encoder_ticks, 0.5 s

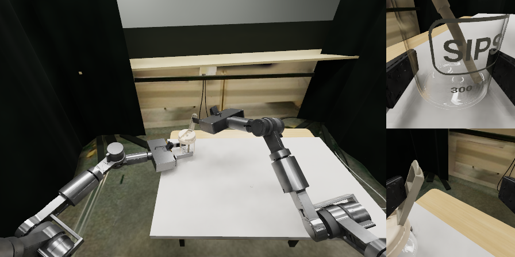R joints 150 -93 -106 -62 34 53 -18, 773 -47 163, 78 53 -34, 56 -83 1, 94. L joints -124 -89 123 -62 -92 39 77, 707 35 24, 41 -90 -17, -91 -41 -1, 71. Torso joints 26. Base. Camera 52 0 621, 81 0 -59, -1 -100 -2
3752,995,847,1337,2431,2653,1838,94,635,1036,3451,1346,1002,2487,2925,71,26,0,0,2048

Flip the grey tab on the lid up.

3752,994,847,1337,2431,2653,1838,94,635,1036,3451,1346,1002,2487,2925,94,26,0,0,2048
